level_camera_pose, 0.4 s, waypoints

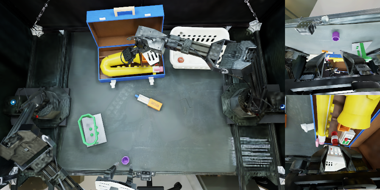R 43 764 359, 25 97 7, -32 2 95, 38. L -92 762 -127, 19 79 58, -98 14 13, 49. Camera 860, -2 98 22, 100 2 0
R511691340525597507468502595038 L477690218519579558402514513049

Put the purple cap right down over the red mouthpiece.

R510688340523597508467500594038 L477696216505584554400505502049
